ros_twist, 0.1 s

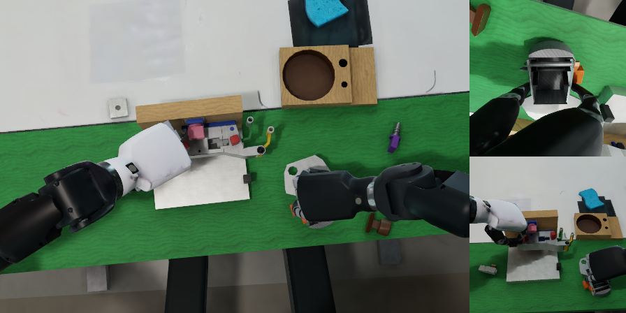R 379 -127 47, 27 6 -96, -27 96 -2, 53, tips 6 87 175, 8 157 188, -6 94 121, -25 98 124, -43 98 120. L 421 123 168, -12 10 -99, 45 -88 -14, 0, tips 4 124 160, 5 151 165, 14 113 108, 34 116 106, 51 119 104. Camera 306 23 1218, 13 -1 -99, -5 -100 0

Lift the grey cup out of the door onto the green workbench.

right_twist: {linear: {x: -0.012, y: -0.019, z: -0.042}, angular: {x: -0.06, y: 0.05, z: 0.00}}
right_gripper: {position: 0.006}
right_thumb: {thumb_x: 0.000, thumb_y: 0.000, thumb_z: 0.000}
right_index: {index_x: 0.000, index_y: 0.000, index_z: 0.000}
right_middle: {middle_x: 0.000, middle_y: 0.000, middle_z: 0.000}
right_ring: {ring_x: 0.000, ring_y: 0.000, ring_z: 0.000}
right_little: {little_x: 0.000, little_y: 0.000, little_z: 0.000}
left_twist: {linear: {x: 0.000, y: 0.000, z: 0.000}, angular: {x: 0.00, y: 0.00, z: 0.00}}
left_gripper: {position: 0.000}
left_thumb: {thumb_x: 0.000, thumb_y: 0.000, thumb_z: 0.000}
left_index: {index_x: 0.000, index_y: 0.000, index_z: 0.000}
left_middle: {middle_x: 0.000, middle_y: 0.000, middle_z: 0.000}
left_ring: {ring_x: 0.000, ring_y: 0.000, ring_z: 0.000}
left_little: {little_x: 0.000, little_y: 0.000, little_z: 0.000}
